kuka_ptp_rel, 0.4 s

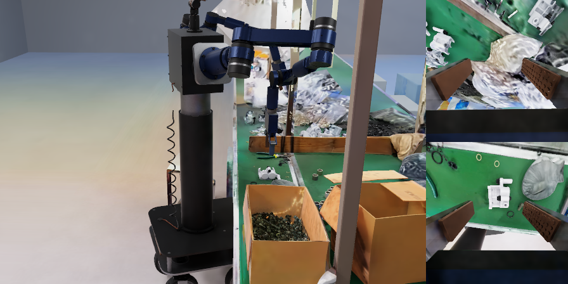R joints -15 39 -123 76 65 99, 231 -245 132, 1 5 -100, -20 -98 -5, 74. L joints 8 28 -76 85 -57 -40, 613 435 216, 32 -2 -95, -18 98 -8, 74. Torso joints 89. Base. Camera -529 -1982 860, 26 90 -34, 96 -28 0

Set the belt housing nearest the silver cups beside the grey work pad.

END
